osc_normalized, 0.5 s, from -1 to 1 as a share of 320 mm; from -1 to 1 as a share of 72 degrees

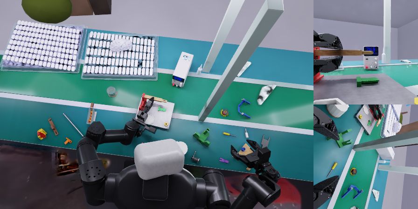R 258 -452 239, 74 30 -60, 36 -93 -2, 92. L 546 51 98, 89 -45 0, 0 -1 -100, 16. Camera 49 -5 1389, 34 2 -94, 5 -100 0

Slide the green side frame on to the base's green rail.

[0.092, 0.127, -0.180, 0.007, 0.008, 0.236, -1.00, 0.001, -0.001, 0.000, 0.000, 0.000, 0.000, 1.00]
